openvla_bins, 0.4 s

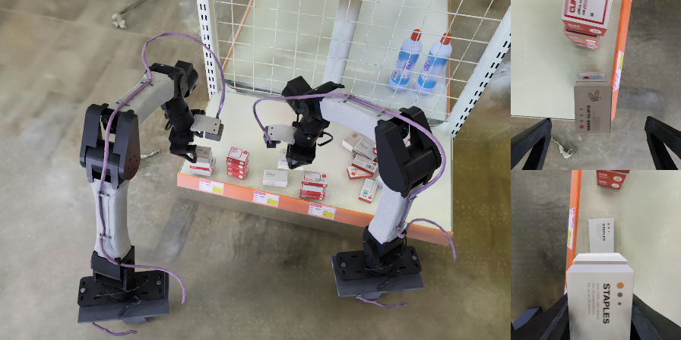R 99 -28 1143, -24 54 81, 13 -81 58, 36. L -158 -63 1168, 24 60 76, -13 80 -59, 84. Camera 1050, 0 -56 -83

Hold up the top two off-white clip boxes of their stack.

128 128 128 128 128 128 0 127 128 128 128 128 127 240
